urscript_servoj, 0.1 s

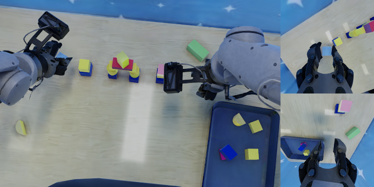R joints 30 -79 -65 -82 -5 -34 16, 450 -127 124, -1 19 -98, 100 9 1, 39. L joints -24 -49 63 -98 -24 11 2, 484 246 106, 52 -24 -82, -44 -90 -2, 31. Camera 197 -4 1020, 23 3 -97, 14 -99 0
servoj([0.5316, -1.3713, -1.1309, -1.4252, -0.0944, -0.5953, 0.2744]) # right
rq_move(172) # right
servoj([-0.4159, -0.8613, 1.1042, -1.7113, -0.4165, 0.1961, 0.0310]) # left
rq_move(190) # left

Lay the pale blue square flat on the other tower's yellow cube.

servoj([0.5321, -1.3763, -1.1354, -1.4302, -0.4171, -0.6840, 0.1472]) # right
rq_move(171) # right
servoj([-0.3615, -0.9075, 0.9088, -1.8044, -0.7384, 0.5546, 0.0834]) # left
rq_move(227) # left
